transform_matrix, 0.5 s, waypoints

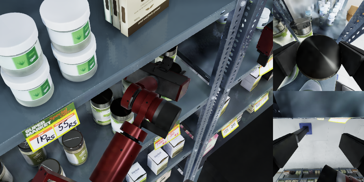R 290 -435 113, 0 -2 -100, 1 -100 2, 78. L 425 -140 127, 32 -75 -58, -92 -39 1, 65. Camera 5 318 888, 46 -36 -81, -62 -78 0
right matrix: 1.000 0.006 -0.004 0.290 0.006 -1.000 -0.018 -0.435 -0.004 0.018 -1.000 0.113; gripper: 0.078
left matrix: 0.236 -0.919 0.316 0.425 -0.525 -0.394 -0.754 -0.140 0.818 0.012 -0.575 0.127; gripper: 0.065

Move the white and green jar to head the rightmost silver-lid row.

right gripper: 0.077
left matrix: 0.279 -0.884 0.376 0.433 -0.516 -0.468 -0.717 -0.128 0.810 0.006 -0.587 0.122; gripper: 0.054
